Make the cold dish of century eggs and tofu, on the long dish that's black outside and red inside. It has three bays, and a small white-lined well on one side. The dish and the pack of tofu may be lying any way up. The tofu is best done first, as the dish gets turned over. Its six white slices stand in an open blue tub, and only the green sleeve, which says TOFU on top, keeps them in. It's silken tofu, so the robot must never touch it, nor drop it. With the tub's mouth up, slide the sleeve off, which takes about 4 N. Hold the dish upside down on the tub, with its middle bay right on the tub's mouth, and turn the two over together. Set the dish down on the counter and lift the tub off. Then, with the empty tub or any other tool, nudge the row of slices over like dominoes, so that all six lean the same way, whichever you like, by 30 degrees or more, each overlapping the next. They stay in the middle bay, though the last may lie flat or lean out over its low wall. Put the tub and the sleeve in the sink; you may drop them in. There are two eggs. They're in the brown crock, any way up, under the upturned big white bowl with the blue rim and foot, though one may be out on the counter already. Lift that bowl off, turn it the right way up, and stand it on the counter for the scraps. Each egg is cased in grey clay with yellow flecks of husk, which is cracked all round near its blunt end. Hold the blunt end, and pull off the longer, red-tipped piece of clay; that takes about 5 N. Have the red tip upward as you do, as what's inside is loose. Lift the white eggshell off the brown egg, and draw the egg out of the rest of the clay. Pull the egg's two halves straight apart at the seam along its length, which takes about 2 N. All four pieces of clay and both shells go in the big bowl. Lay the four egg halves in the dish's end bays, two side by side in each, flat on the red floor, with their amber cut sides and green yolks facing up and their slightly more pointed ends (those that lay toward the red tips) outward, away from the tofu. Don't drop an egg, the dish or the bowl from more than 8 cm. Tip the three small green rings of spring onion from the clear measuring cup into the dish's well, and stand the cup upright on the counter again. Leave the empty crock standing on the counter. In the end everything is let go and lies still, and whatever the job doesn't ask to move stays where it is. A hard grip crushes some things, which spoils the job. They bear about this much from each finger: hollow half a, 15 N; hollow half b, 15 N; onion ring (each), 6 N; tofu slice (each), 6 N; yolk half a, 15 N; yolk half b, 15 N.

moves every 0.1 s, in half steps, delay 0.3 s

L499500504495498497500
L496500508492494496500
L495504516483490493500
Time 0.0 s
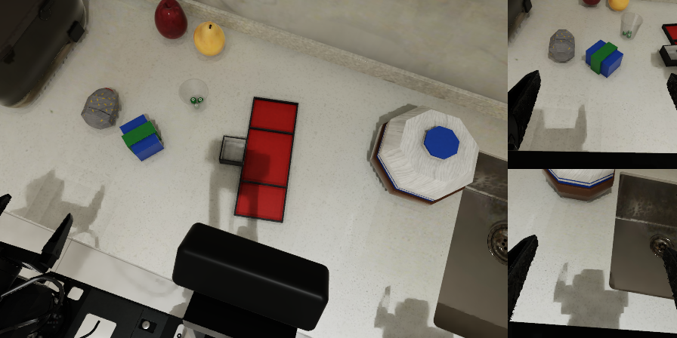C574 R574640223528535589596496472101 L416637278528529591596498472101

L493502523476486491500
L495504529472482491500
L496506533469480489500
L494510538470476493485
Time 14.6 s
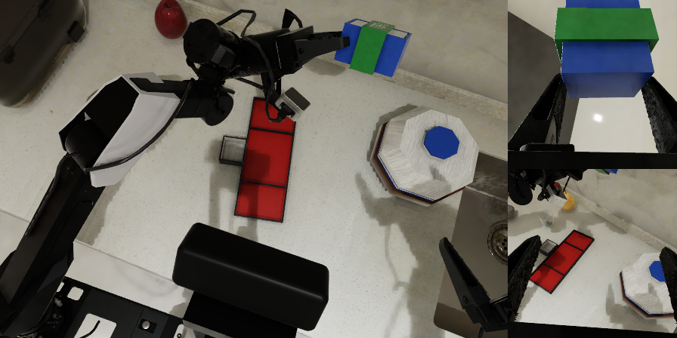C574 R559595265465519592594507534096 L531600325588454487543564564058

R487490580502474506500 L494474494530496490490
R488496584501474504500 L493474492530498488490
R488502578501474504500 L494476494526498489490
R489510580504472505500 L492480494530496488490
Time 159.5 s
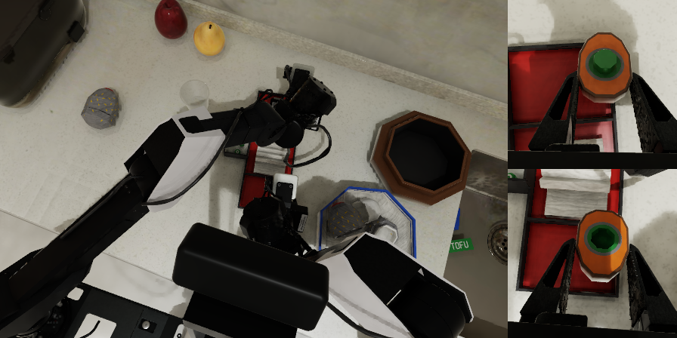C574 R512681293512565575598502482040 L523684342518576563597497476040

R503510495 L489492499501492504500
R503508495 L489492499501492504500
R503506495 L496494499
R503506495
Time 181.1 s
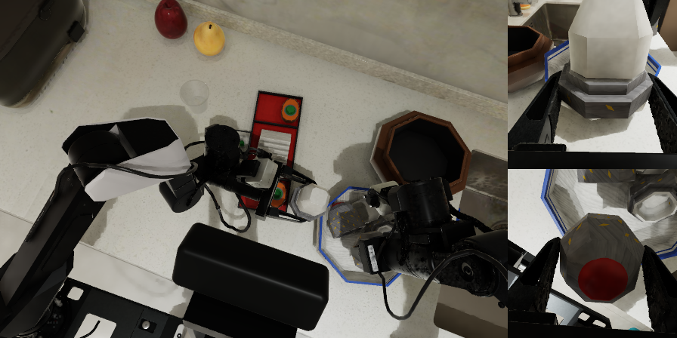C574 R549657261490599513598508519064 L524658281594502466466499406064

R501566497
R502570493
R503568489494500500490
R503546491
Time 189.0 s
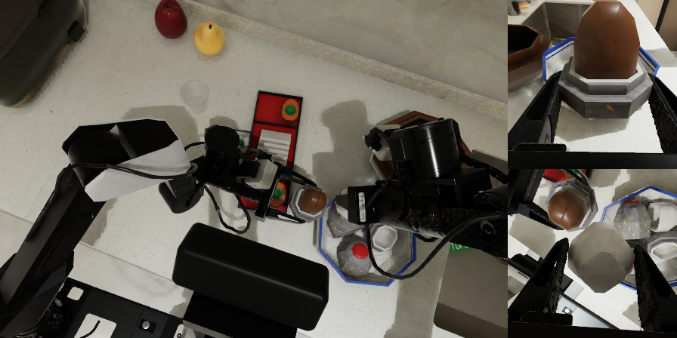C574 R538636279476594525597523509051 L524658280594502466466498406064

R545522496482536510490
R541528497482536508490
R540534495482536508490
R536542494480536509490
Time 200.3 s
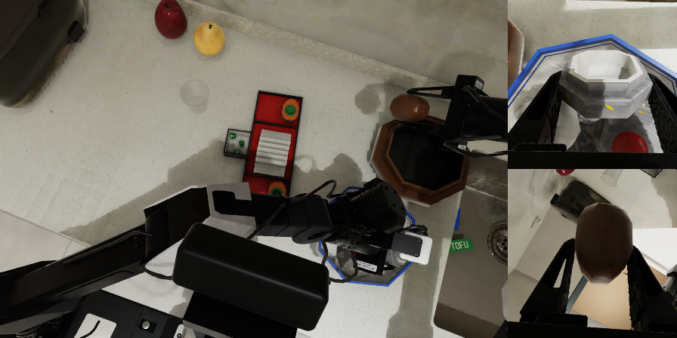C574 R556625313429557542483544412040 L564670262573567487472512405064

L501480502
L502454506
L503432509499500496500
L515432531497496484500
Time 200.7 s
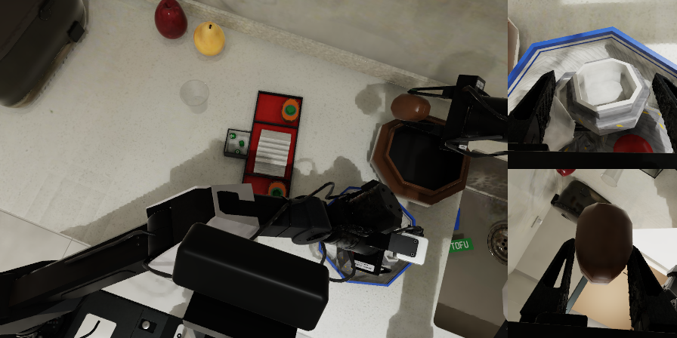C574 R556625313429557542483544412040 L564672262573567487472512405077

L520448548494496475500
L516478566494496470500
L507504584494494470500
L501512565495494478500
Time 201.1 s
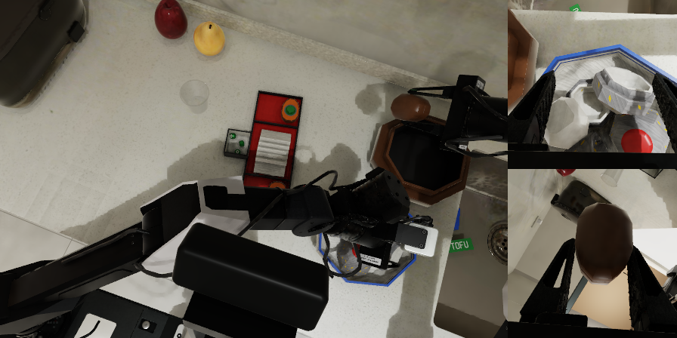C574 R557625313429557542483544412040 L566661265577562486473512404077

R497502499501500502500 L493506561497496478500
R495502497501498504500 L489500567499498471500
R495500497 L487500557501498477500
R488498496505494509500 L477500565503496478487
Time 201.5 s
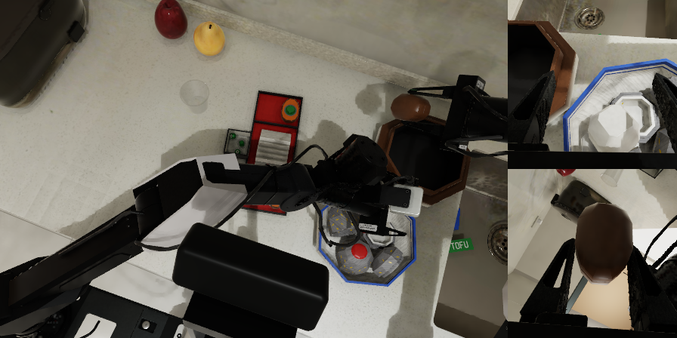C574 R556625313429556542483545412040 L568660279588546486479513403077

R478504491508490516500 L469492565505500471487
R479508488504490513500 L470494554504500475492
R477514487503488516500 L460498558508498478500
R470518487508486523500 L453492554508502474500
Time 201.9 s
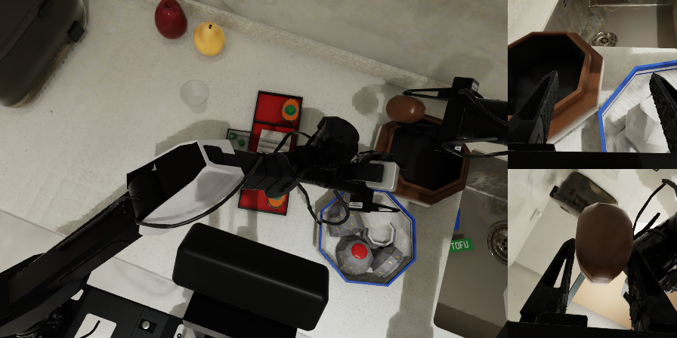C574 R554626313424551540484545412040 L565659289595528486481517403069

R470528487504486520500 L453492549509502476500
R470538485504486518500 L446494547512500479500
R466540486507484521500 L438492542514502478500
R465548484503484522500 L439492537514502478500
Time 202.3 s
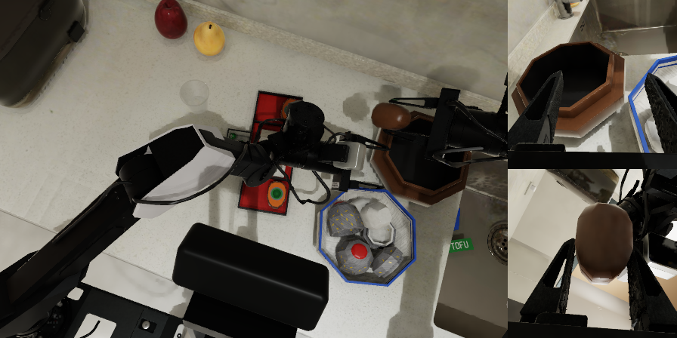C574 R550630310415539535485546413040 L558657298598511485483524405065

R468554487501486521500 L434492535515502480500
R469556489502488518500 L432494525515504482500
R471552489501488515500 L437494521516502484500
R478536491499492509500 L459494516511500490500
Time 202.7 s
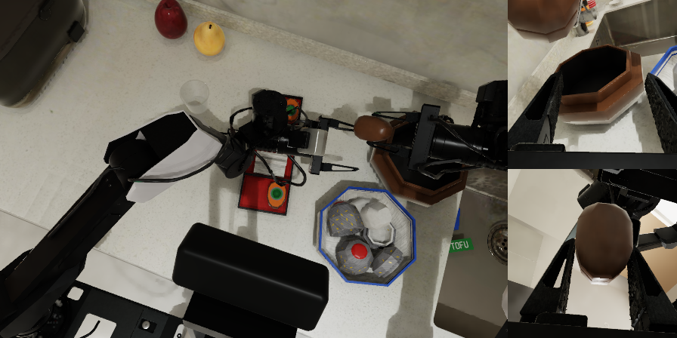C574 R545636308407525528487550414040 L547655306599497483486536408065

R484528495498494507500 L472492509510502492500
R486522496501494508500 L474488504513504489500
R489516497499496504500 L494488500510502492500
R493510498 L511496501
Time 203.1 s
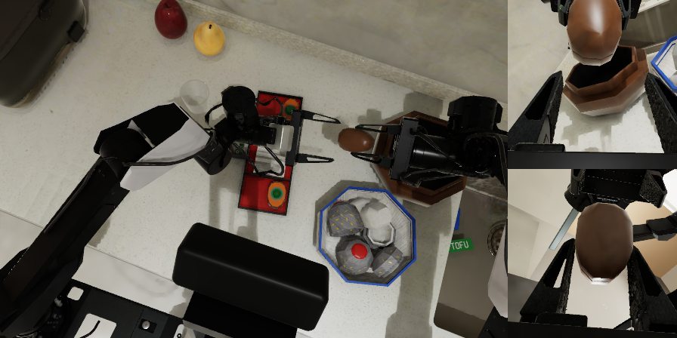C574 R541645306404516523488550414040 L537655309598489481488545411065

R493502498 L520496496
R493498498 L520496496
R495498497 L517498494
R496498499 L515500495
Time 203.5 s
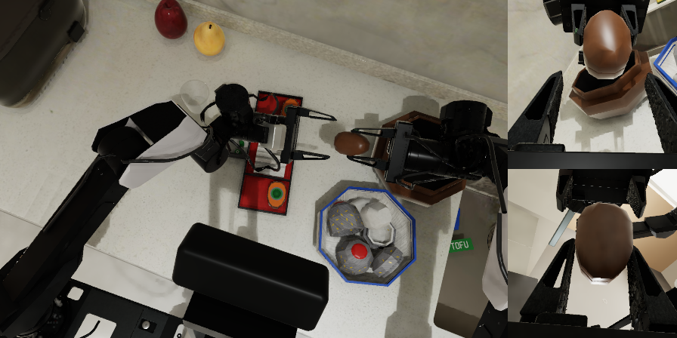C574 R540647306403514522488549414040 L536653310597486479489549414065

R496498499 L516500497
L517500494
L511500496
L505500496
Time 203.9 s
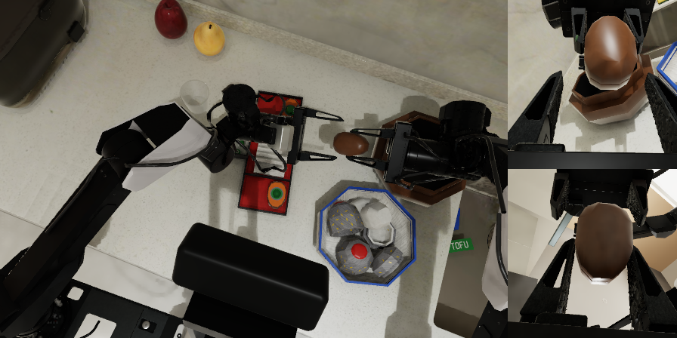C574 R540647306403514521488549414040 L539652309597486479489550414065

hold
hold
L504502499
L507502496499500498500
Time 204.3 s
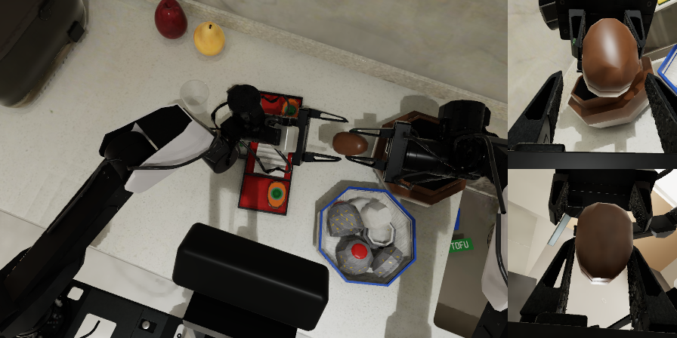C574 R539647306403514521488549414040 L540652309597486479489550414065

L509502495
L510502492499502498500
L507500496
L504498499
L502500499500502500495
L500500500500502500495
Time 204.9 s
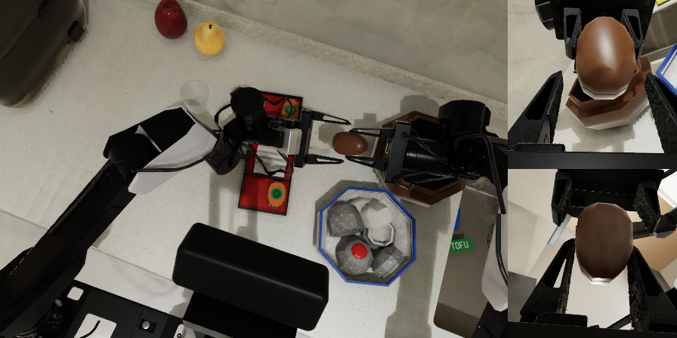C574 R539647306403514521488550414040 L542653308597486479488549414065

L500500500500500500494
L500500500500500500494
L500500500500500500494
L500500500500500500494
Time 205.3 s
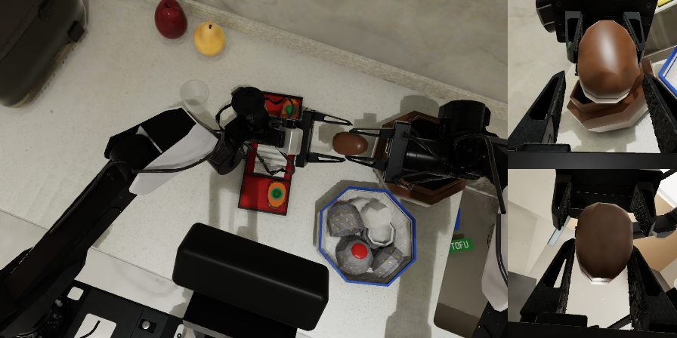C574 R539647306403514521488550414040 L542652308597485478489550414060

L500500500500500500494
L500500500500500500494
L500500500500500500494
L500500500500500500494
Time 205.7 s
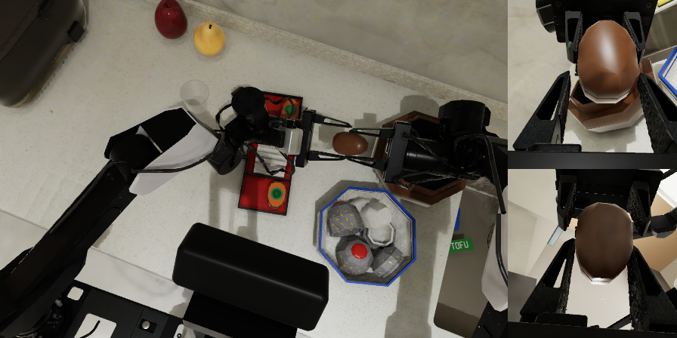C574 R539647306403514521488550414040 L542652308597485478489550414052

L500500500500500500494
L500500500500500500494
L500500500500500500494
L500500500500500500494
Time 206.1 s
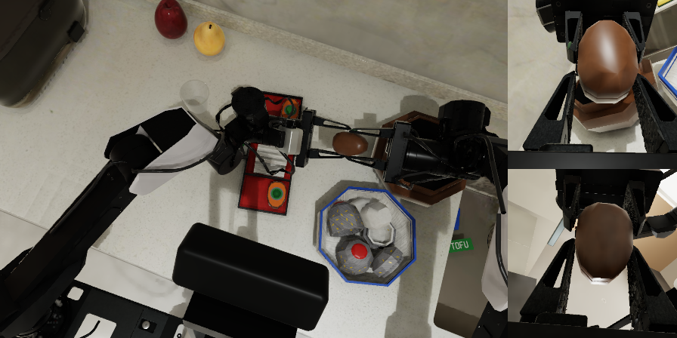C574 R539647306403514521488550414040 L542652308597485478489550414044

L500500500500500500495
hold
L500500500500500500507
hold
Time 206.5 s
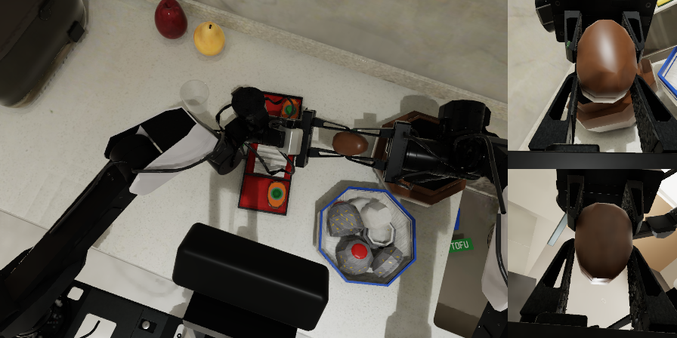C574 R539647306403514521488550414040 L542653308597485478488550414040

hold
hold
hold
hold
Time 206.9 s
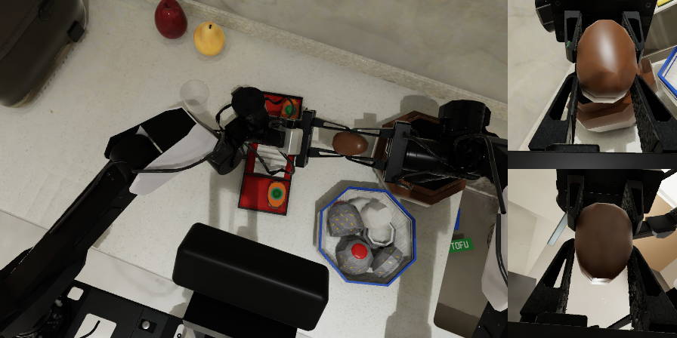C574 R539647306403514521488550414040 L542653308597485478488550414040

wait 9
R500498500
R497496499 L503502501
R495492497 L505506503
R492490496 L508510504
R493484492 L504514507
R497482491 L501516508
R515478487 L486518515
R526474483 L475520519
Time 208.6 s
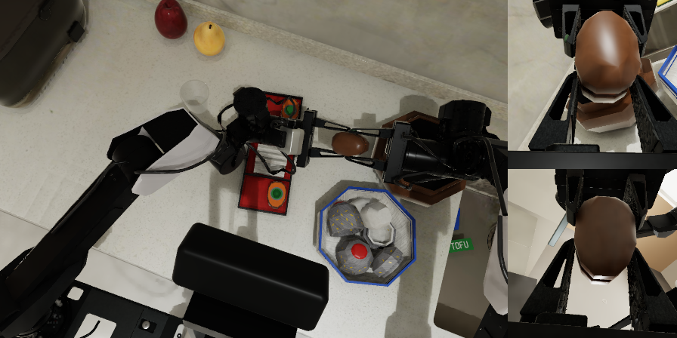C574 R539646305403514521488549414040 L543654308596485478488550414040

R528484489504500492500 L474522530493494504500
R521496493508500485500 L482520534485490507500
R498512494511496475500 L497518535479486511500
R484522495515494470500 L508514537475484515500
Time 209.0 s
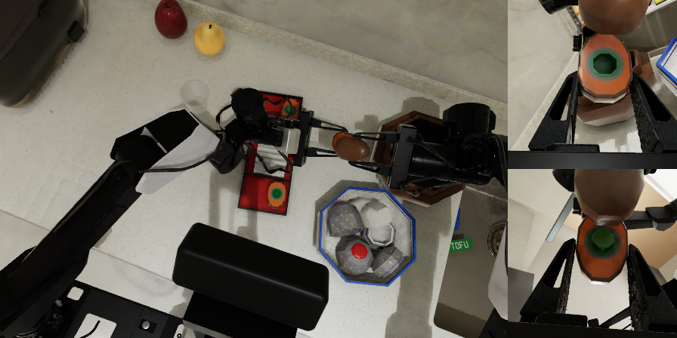C574 R539643302403514520490549414040 L542657309596485477487550414040

R472520497519492468500 L515514537472482516500
R465518495521492468500 L515508537472482516500
R464520493521490468500 L512506536473482515500
R463518491521490468500 L512506536473480515500
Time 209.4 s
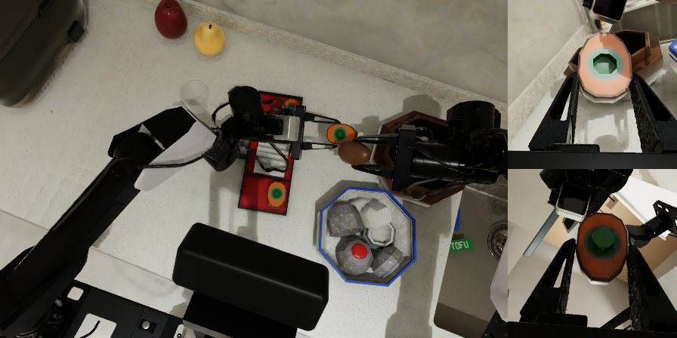C574 R540646301407530519502558418040 L541663317599492490493532406040

R465518495521492468500 L510508535473480515500
R464518493519492468500 L509508533473480515500
R464520493519490468500 L506510530475478515500
R462520494519490468500 L503510528475478515500
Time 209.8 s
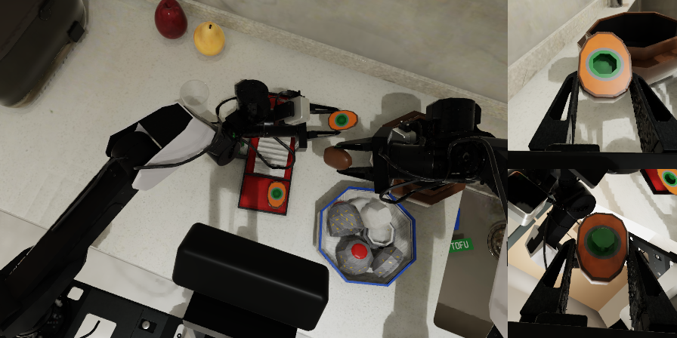C574 R535651300414547519519564426040 L542666324600503503503514401040

R462520494519490468500 L501512527475478515500
R462520494520490466500 L499510528475478515500
R462522494518490466500 L494510525478478516500
R462520494519490468500 L491510524478476516500
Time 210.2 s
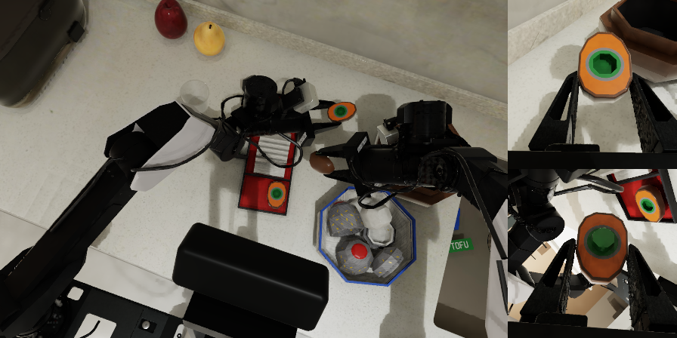C574 R528657299428566522541566437040 L543671331596519518520494402040

R462524494519490468500 L489510523478474516500
R461524492519490468500 L488510521480476515500
R461524492517490469500 L485510518482474515500
R461526492517490469500 L481510519482474516500
